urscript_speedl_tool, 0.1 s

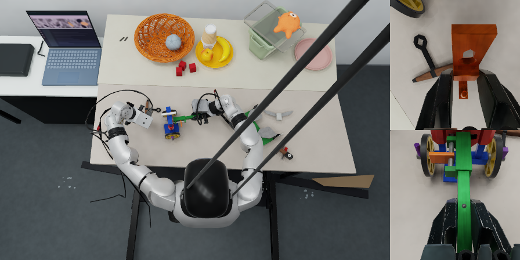R -2 965 372, -75 65 -13, -16 0 99, 11. L -218 979 371, 27 95 16, -45 27 -85, 22. Camera 1046, 1 95 31, 100 -1 0

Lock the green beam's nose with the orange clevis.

speedl(in_tool([0.005, 0.001, -0.001, 0.02, 0.04, -0.01]), a=5) # right
rq_move(255) # right
speedl(in_tool([0.078, 0.006, 0.036, 0.07, 0.75, -0.93]), a=5) # left
rq_move(255) # left
